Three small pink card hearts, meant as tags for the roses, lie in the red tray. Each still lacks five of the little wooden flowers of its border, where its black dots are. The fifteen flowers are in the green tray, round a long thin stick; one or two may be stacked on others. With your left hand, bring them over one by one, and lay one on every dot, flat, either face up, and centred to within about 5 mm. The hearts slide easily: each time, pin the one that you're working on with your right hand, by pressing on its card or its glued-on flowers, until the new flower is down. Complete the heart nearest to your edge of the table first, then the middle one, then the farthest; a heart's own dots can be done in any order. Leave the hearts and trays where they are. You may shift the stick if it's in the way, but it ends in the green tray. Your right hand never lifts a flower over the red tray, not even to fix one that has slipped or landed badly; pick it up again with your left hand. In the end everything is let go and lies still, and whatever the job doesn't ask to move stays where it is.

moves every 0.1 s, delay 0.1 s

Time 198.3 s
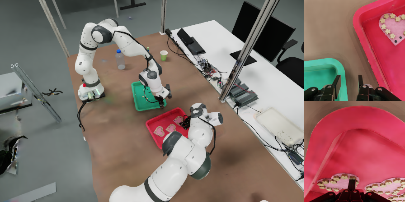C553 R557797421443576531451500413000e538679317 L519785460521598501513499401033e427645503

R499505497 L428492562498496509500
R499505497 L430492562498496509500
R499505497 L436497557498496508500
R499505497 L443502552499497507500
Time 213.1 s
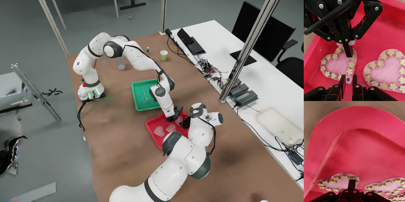C553 R557797421444576531451500413000e538679317 L544789428533595500451517414019e444665493

R499505497 L440478567497476508514
R499505497 L434488577496474509505
R499505497 L431494581495472509500
R499505497 L432495579494471508500
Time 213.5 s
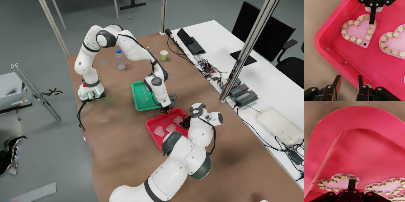C553 R557797421444576531451500413000e538679317 L527785449521598504471510405033e434652500

R499505497 L433494576494471507500
R499505497 L435493573494472507500
R499505497 L441496567494473506500
R499505497 L447499562495475505500
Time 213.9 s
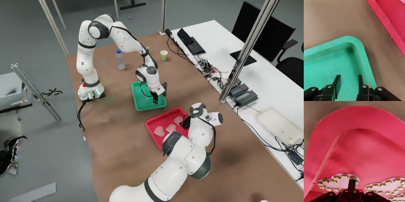C553 R557797421444576531451500413000e538679317 L507786472509600503499503400033e423642507

R499505497 L461510547496478504500
R499505497 L474520532496481503500
R499505497 L490521514496487501500
R499505497 L501520502497490499500
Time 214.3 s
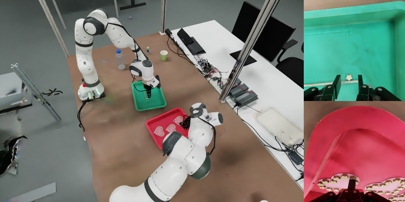C553 R557797421444576531451500413000e538679317 L493790487501600502518502402033e417638510

R499505497 L509513495497493498500
R499505497 L513509493498495497500
R499505497 L515505493498497497500
R499505497 L515503493499498497500
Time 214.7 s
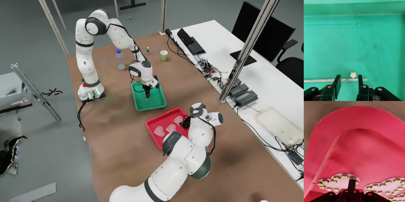C553 R557797421444576531451500413000e538679317 L492793487500600500522500402033e418639511

R499505497 L516502494499498497500
R499505497 L516502494499498497500
R499505497 L514502495499498497500
R499505497 L512503496
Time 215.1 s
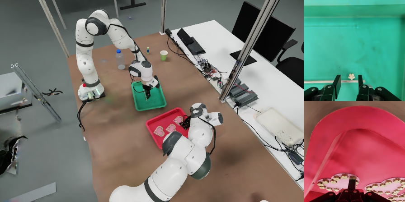C553 R557797421444576531451500413000e538679317 L494793486502600500524499403033e419640511

R499505497 L508503498
R499505497 L505502499
R499505497 L502500500
R499505497
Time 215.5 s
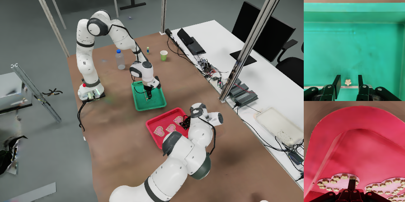C553 R557797421444576531451500413000e538679317 L496794485503600499524499403033e420641511

R499505497 L499498501
R499505497 L498498501
R499505497 L498498501
R499505497 L498498501
R499505497 L498498501
R499505497 L498498501
R499505497 L498498501
R499505497 L498498501
R499505497 L498498501
R499505497 L498498501
R499505497 L498499501
R499505497 L498499501
R499505497 L498499501
R499505497 L498500501
R499505497
R499505497
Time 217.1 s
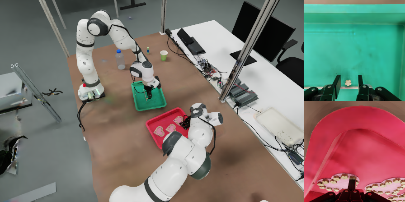C553 R557797421444576531451500413000e538679317 L496793485503600499524499403033e420641511

R499505497 L497503500500500501492
R499505497 L496505501500500502492
R499505497 L494508501500500502495
R499505497 L493510501500500503500
